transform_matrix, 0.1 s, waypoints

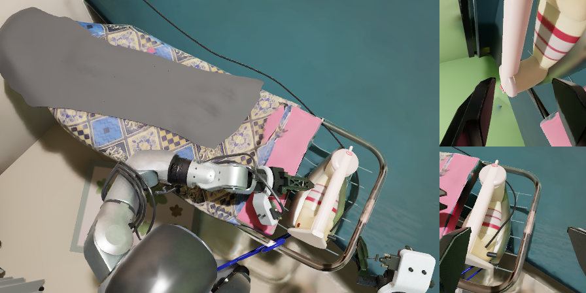R 307 -261 193, 71 36 -60, 42 -90 -4, 82. L 338 -87 85, 52 -74 -44, -16 42 -89, 50. Camera 127 -18 892, 21 16 -97, 60 -80 0
right matrix: 0.560 0.424 0.712 0.307 0.227 -0.905 0.360 -0.261 0.797 -0.040 -0.603 0.193; gripper: 0.082
left matrix: -0.842 -0.155 0.516 0.338 -0.529 0.423 -0.736 -0.087 -0.104 -0.893 -0.439 0.085; gripper: 0.050

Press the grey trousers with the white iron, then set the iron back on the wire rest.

left matrix: -0.852 -0.099 0.514 0.342 -0.500 0.445 -0.743 -0.099 -0.155 -0.890 -0.429 0.092
